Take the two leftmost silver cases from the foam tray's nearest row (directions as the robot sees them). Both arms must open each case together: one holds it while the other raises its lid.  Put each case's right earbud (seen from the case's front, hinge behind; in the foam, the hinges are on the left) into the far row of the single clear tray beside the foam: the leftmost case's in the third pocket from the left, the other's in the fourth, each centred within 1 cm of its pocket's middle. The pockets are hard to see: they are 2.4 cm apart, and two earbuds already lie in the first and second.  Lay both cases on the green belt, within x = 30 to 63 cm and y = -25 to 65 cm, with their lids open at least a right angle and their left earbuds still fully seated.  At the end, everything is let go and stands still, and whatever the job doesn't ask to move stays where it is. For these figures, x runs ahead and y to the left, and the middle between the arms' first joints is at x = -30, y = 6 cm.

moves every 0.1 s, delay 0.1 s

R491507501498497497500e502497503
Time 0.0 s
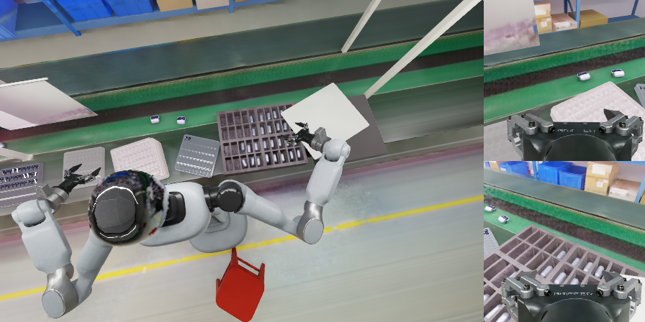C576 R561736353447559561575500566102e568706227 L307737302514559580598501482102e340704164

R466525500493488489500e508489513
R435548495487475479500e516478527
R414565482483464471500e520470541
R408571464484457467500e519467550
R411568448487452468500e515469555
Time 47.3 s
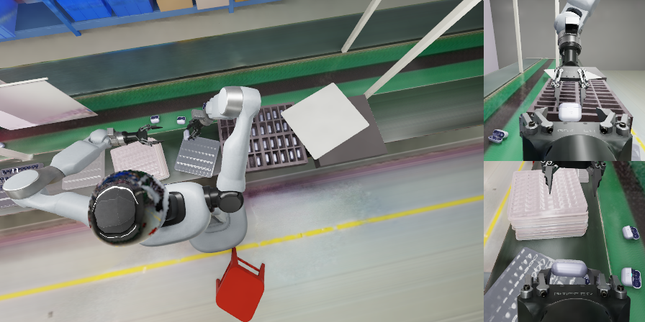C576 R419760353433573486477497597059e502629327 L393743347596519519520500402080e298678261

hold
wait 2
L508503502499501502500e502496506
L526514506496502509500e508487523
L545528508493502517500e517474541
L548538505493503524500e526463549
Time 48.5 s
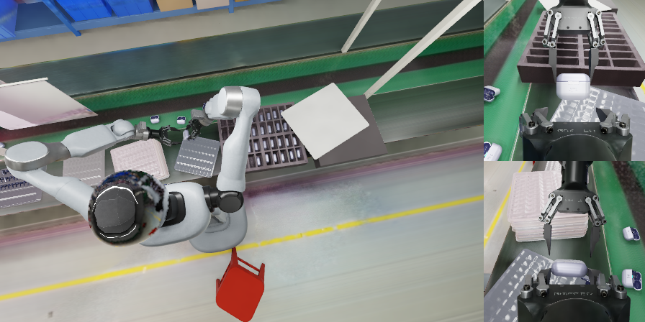C576 R418760352433573486477498597059e502629327 L410766352575564514519500402080e312658285

hold
hold
hold
L503498500500501500489
L506497501500501500489
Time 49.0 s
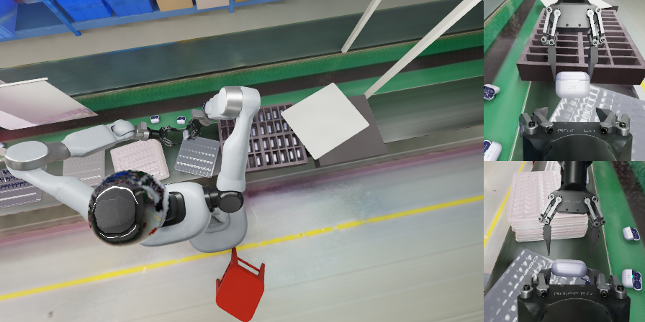C576 R418760352433573486477498597058e502629327 L410766351575565514519500402079e313657285

L507496501500500500492
L506496502
L506496501
L506496501
L505497501
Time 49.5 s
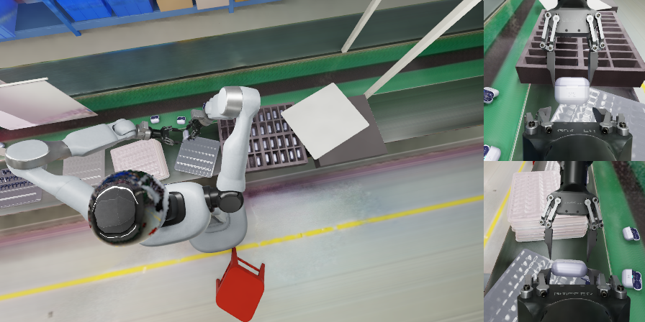C576 R418760352433573486477498597058e502629327 L413765352575565514519500402070e314656286

L505497501
L506497501
L505497501
L504497501
L505497501500501499500
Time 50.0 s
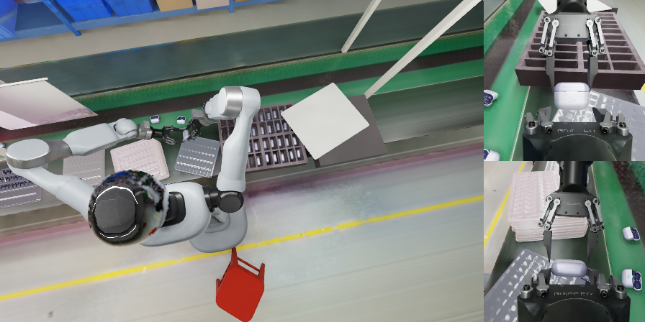C576 R418760352433573486477498597058e502629327 L415764352575565514519500402070e315656287

L506496501
L505497502
L505497501
L504498501
L503499500500500500477
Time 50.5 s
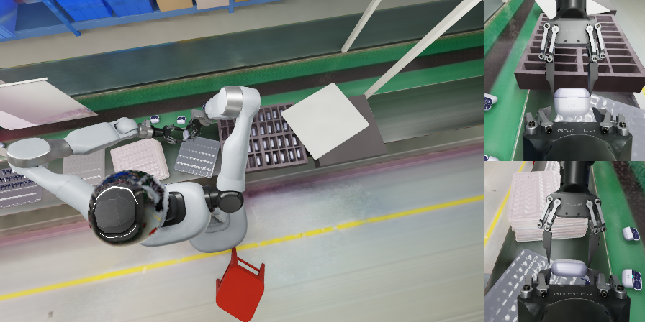C576 R418760352433573486477498597058e502629327 L417763352575564514518500402070e315656288

L502499501500500500477
L501499500500500500484
L501499500500500500490
L501499500500500500490
L501499500500500500490
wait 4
R500499501500500500514
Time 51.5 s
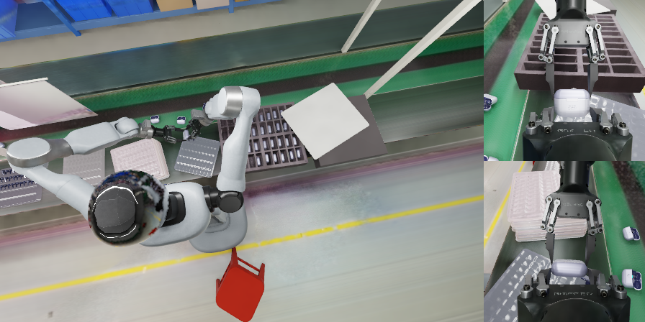C576 R418760352433573486477498597058e502630327 L417763352575565514518500402058e315656288

R501498501500500500510
R500495500498500507507 L496497499502500493490
R499492500496500515500e538526510 L490494499503500486490
R503494501495501517500e548536512 L484497498502499484490
R502493502495502518500 L485497499502499483490
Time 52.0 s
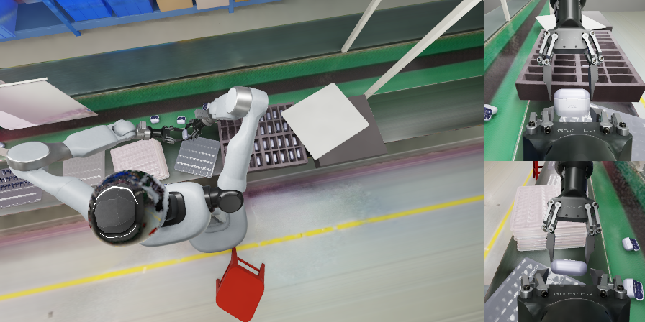C576 R418758352424563484477498597067e510635329 L416759352584553515517501401058e312661285

R496492501495501517460 L487496499502499484490
R493492499496501515460e533538506 L487496500502499486490
R493493500497501510460e532533502 L491497501502499490490
R493492500497501511468 L491498502502499491490
R490490499497501513480 L491496500502499489490
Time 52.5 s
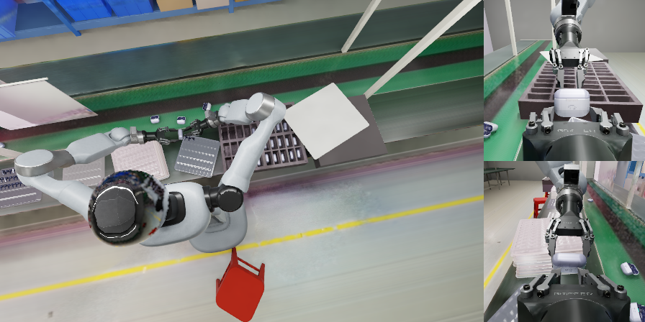C576 R415753352411541481479499598021e526652332 L412756351594529517518501402058e306672280

R491492497496500511491e520533501 L491498500502499489490e493526491
R490492495497500511500e521536500 L491498501502499490490e493527491
R488490497497501512500 L491495502502499490490
R487491496496500512500 L491495501502499489490
R491494496498499507500e511528499 L495498501501499493490
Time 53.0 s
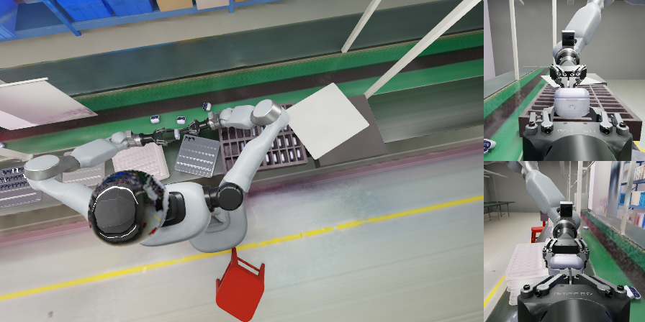C576 R410749352404520482481500598004e533666333 L408753350598509518518501402058e304682278

R492498495e514523496 L498502501
R492495496 L501498502
R492493495 L501498501
R494491494e509509495 L502498500e498505497
R494491494e511511494 L502498500e498505496
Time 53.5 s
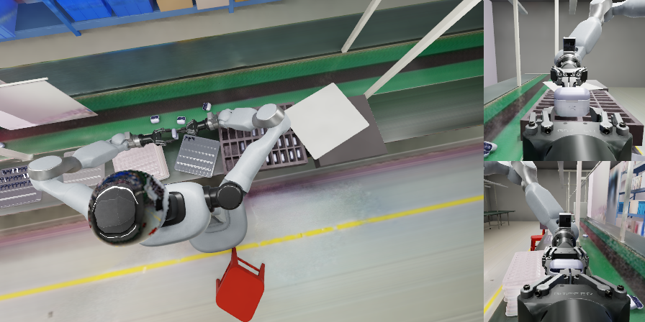C576 R407747351403516481481500598003e537673333 L406754350598506519519500402059e304685278

R497492495 L502498500
R497493498 L499503498
R496493499 L499502498
R493495499e504507498
R492497498e503509499
